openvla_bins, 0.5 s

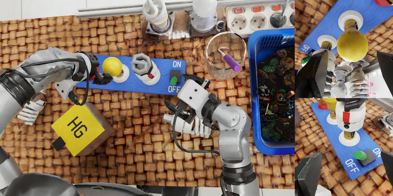R 72 -20 764, -65 -40 65, 56 -83 3, 73. L -114 -74 778, 42 -4 91, -61 -76 25, 62. Camera 853, -18 -15 -97

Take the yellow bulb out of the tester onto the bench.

128 128 128 128 128 128 229 133 127 140 128 128 128 202
